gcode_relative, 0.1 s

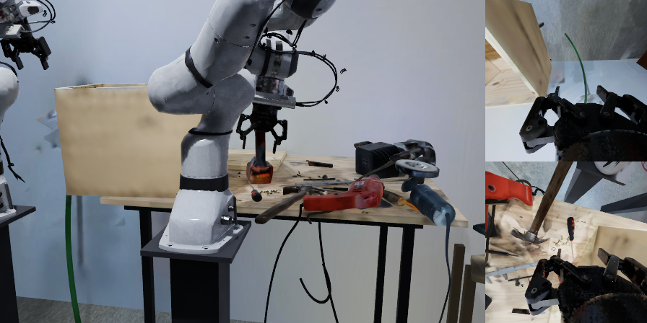R 313 -384 135, -5 14 -99, -20 97 15, 88. L 347 362 374, 45 0 -89, 1 100 0, 88. Camera -1020 -593 389, 96 19 -21, 19 -98 0

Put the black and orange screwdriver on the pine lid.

T1 G91 G1 X-5.3 Y-1.9 Z-11.3 A-0.8 B1.2 C0.7 S87.7
